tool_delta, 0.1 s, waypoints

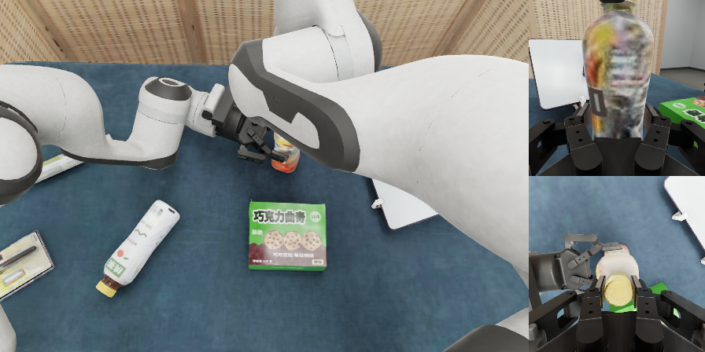R 59 646 397, 0 100 1, 90 0 -43, 28. L 54 768 396, 93 8 -35, -35 0 -94, 58. Camera 863, 1 92 38, 100 -1 0

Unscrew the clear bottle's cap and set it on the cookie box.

R500500500500499457472 L500500500500500500460
